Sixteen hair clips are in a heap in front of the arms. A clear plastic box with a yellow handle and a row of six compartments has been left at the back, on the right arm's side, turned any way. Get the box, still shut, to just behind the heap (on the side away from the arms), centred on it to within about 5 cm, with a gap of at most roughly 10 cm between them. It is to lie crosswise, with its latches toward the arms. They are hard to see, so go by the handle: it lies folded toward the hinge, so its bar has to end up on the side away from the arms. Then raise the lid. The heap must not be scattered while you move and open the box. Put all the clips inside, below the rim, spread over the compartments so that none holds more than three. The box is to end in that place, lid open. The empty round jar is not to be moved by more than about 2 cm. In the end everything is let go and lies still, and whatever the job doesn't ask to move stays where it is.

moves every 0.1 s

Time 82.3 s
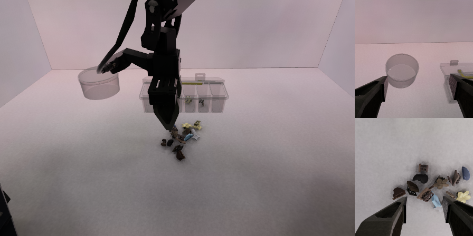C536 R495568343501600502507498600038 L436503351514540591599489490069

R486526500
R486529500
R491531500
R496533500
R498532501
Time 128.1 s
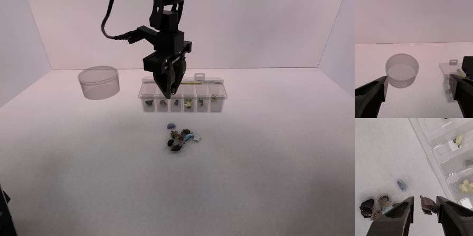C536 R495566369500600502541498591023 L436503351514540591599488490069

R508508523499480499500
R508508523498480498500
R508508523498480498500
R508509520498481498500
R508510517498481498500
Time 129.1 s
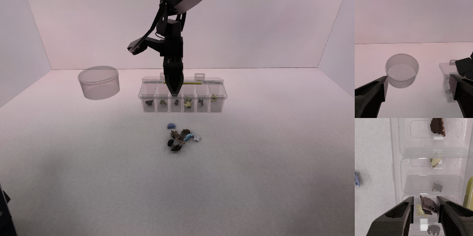C536 R497574382500600502500498600025 L436503351514540591599488490069

R506518500498502499505
R507512499
R507512498498502498500
R507511498498502498500
R506511498498501499500
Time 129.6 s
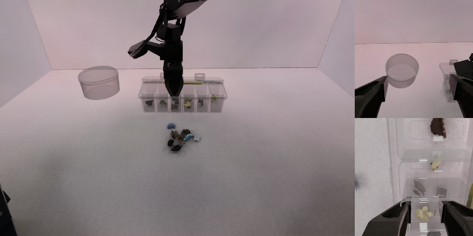C536 R497576382500600502500498600028 L436503351514540591599488490069

R506508499
R505486495
R503465491
R500464479
R498474468501498501500
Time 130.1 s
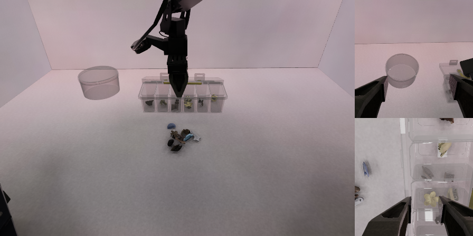C536 R501571378502600499501501600028 L436503351514540591599488490069

R495486463501496501500
R493490472502496501500
R495491478502498501500
R497492480
R498491481501498502500
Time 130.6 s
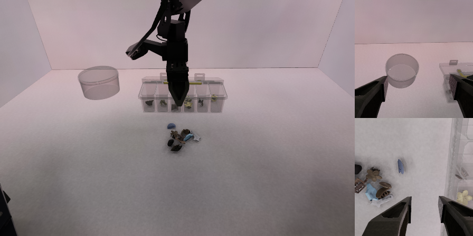C536 R500570366503600499499501600028 L436503351514540591599488490069

R496492483501498502500
R496492486502498501500
R496493488
R495492489
R496492490
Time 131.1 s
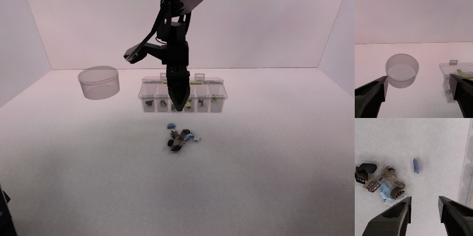C536 R500570361503600500498500600028 L436503351514540591599488490069

R497492490501498502500
R497493491
R496493494
R496493495
R496492497
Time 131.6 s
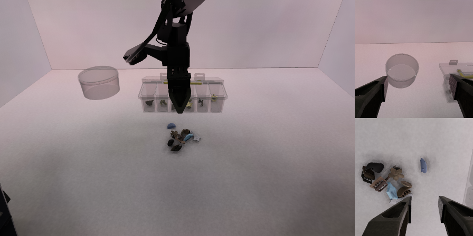C536 R501570359502600499497501600028 L436503351514540591599488490069

R496493498
R496494498
R495492498
R497495498
R498497499
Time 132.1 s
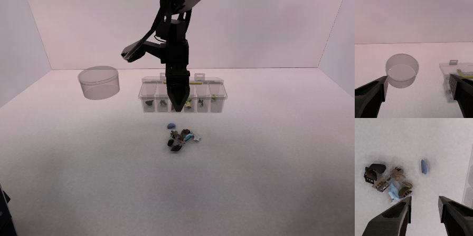C536 R500569359501600500497500600028 L436503351514540591599488490069

hold
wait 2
R493513500500500500504
R487527500
R486530498
R490532499
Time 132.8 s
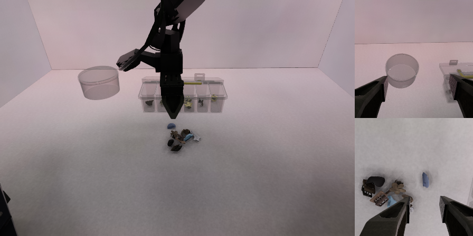C536 R496574358500600501495499600031 L436503351514540591599488490069

R495534500
R498532501
R499527501
R500524501
R500522501
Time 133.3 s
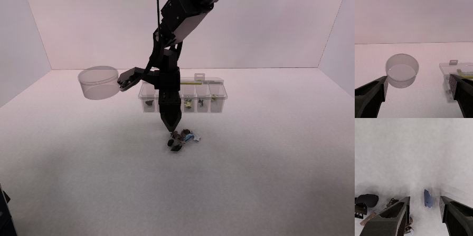C536 R495584358500600501495499600031 L436503351514540591599488490069

R500516501
R500511501
R500509501500501499494
R501508500500501499494
R501507500500501499488
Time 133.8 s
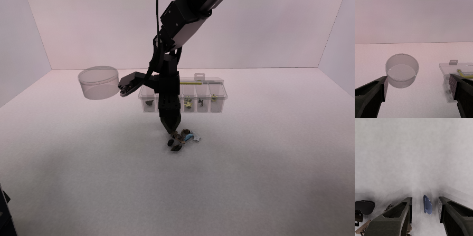C536 R495586359500600501496499600024 L436503351514540591599488490069

R500505500500500499488
R500504500499500499488
R500501500500500500491
R500501499500500500493
R502502500500500500495
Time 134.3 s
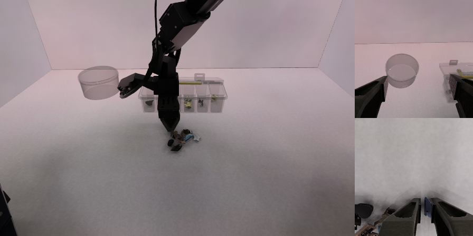C536 R495587359501600501496499600009 L436503351514540591599488490069

R502502499499500500495
R502502498499500499495
R502484499499500499504
R502467499
R500451500
R497441503
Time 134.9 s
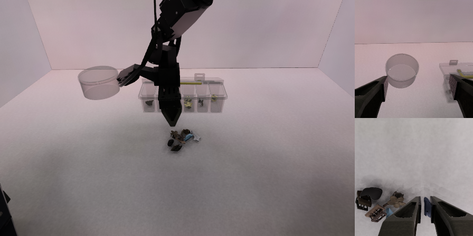C536 R496579358503600499496501600009 L436503351514540591599488490069

R496457503502500502500
R496474503502500502500
R496486502
R496487504502500502500
R495488503502500503500
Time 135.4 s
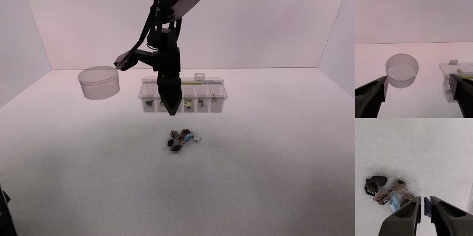C536 R496572358503600499496501600009 L436503351514540591599488490069

R497490503
R497494501
R499498501
hold
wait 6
R497498515
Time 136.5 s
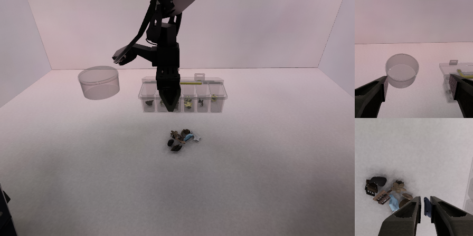C536 R494569359500600501496499600009 L436503351514540591599488490069

R493497529500501500500
R494501534499503499500
R498506537498504497500
R498506539498504498500
R498506535498503498500
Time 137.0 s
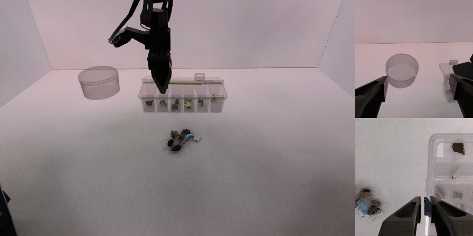C536 R490566375500600502499498600009 L436503351514540591599488490069

R499513528498503498500
R499520522498502498500
R501528513
R504533505
R506535502
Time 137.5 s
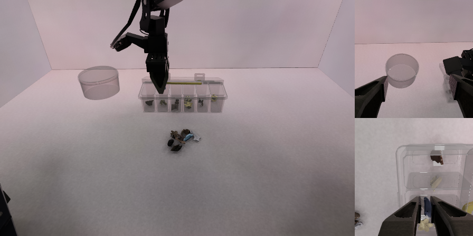C536 R488572382500600502500498600009 L436503351514540591599488490069

R505535501
R506526501499501499514
R506518500499501498505
R508514498498501498500
R509513498497501498500
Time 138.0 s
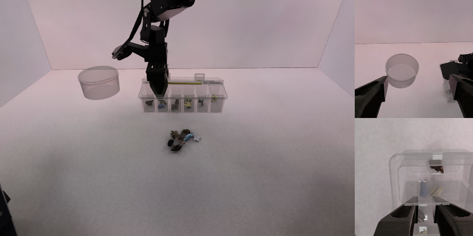C536 R487576382499600503500497600014 L436503351514540591599488490069

R508512498497501498500
R508512498497501498500
R506510498
R504485498
R503463497
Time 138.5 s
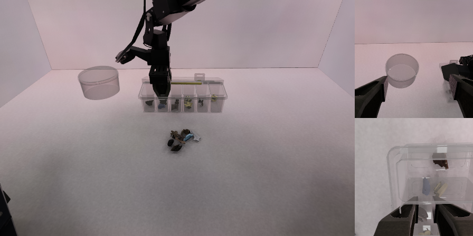C536 R490578381502600499501501600014 L436503351514540591599488490069

R501459494501505500500
R499463492503510501500
R500477484502517501505
R500485477502519501505
R499487475502520502506
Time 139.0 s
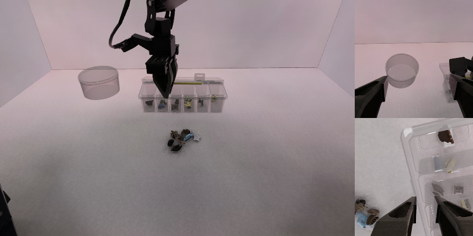C536 R493571375503600499523501597018 L436503351514540591599488490069

R499488475503521502500
R500489474502522502506
R500490473502522501500
R500491473502521501506
R501491474502521501500
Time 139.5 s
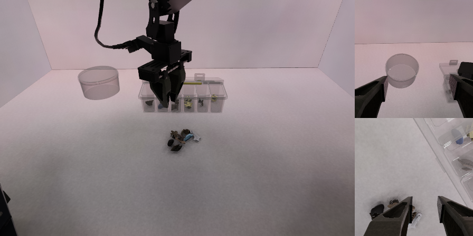C536 R494570363503600498557500582027 L436503351514540591599488490069

R501491474502521501505
R502492474502521501500
R499492483502513501500
R499493485502511502500
R500493484502512501500
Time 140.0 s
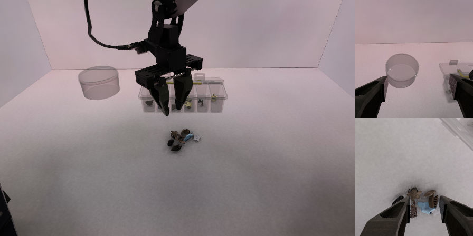C536 R496570354503600498577499564030 L436503351514540591599488490069

R499492484502513501500
R497493489502507501500
R498494491502506501508
R498494492502506501508
R498494491502506501500
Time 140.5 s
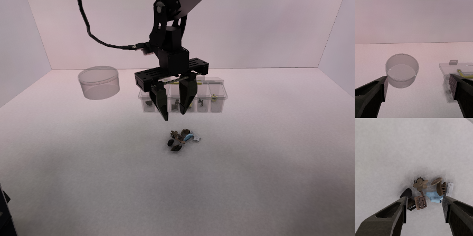C536 R497570350502600498585499552038 L436503351514540591599488490069

R498494490502506501500
R498494491502506501500
R499494491502506501500
R498495494501504501500
R497494497
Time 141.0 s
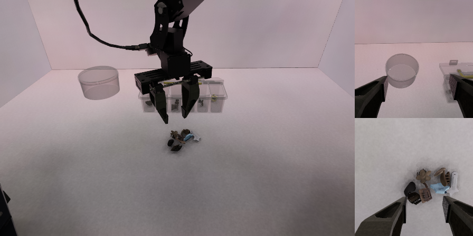C536 R497570347502600499589499545038 L436503351514540591599488490069

R497494498
R497494498
R497495498
R497495499
R497496499
R499498499
